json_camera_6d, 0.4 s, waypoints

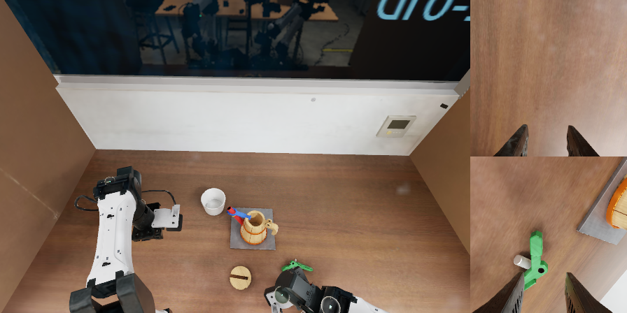R 172 382 749, -11 9 99, -44 -90 3, 28. L -226 231 709, 20 63 75, 8 75 -65, 26. Camera 889, 1 -66 -75
{"right": {"position": [0.172, 0.382, 0.749], "rotation": [-0.889, 0.437, -0.135, -0.444, -0.895, 0.030], "gripper": 0.028}, "left": {"position": [-0.226, 0.231, 0.709], "rotation": [0.977, -0.191, -0.099, 0.080, 0.752, -0.655], "gripper": 0.026}}

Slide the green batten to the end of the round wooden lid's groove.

{"right": {"position": [0.183, 0.390, 0.756], "rotation": [-0.884, 0.459, -0.093, -0.464, -0.884, 0.047], "gripper": 0.028}, "left": {"position": [-0.227, 0.231, 0.709], "rotation": [0.978, -0.185, -0.099, 0.077, 0.755, -0.651], "gripper": 0.026}}
